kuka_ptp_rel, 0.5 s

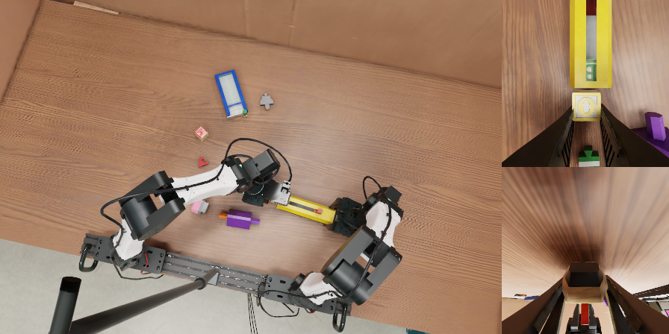R joints -29 103 51 -53 -26 64, 231 -295 23, 5 48 -88, -99 10 0, 50. L joints -47 118 74 -28 18 45, 256 -104 24, -4 -42 -91, -100 10 -1, 29. Camera 55 -100 1172, 23 5 -97, 21 -98 0

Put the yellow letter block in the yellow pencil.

R: GRIP(42.9)
L: PTP_REL {A1 -0.27, A2 0.08, A3 0.07, A4 0.09, A5 -0.07, A6 -0.26}
L: GRIP(23.0)
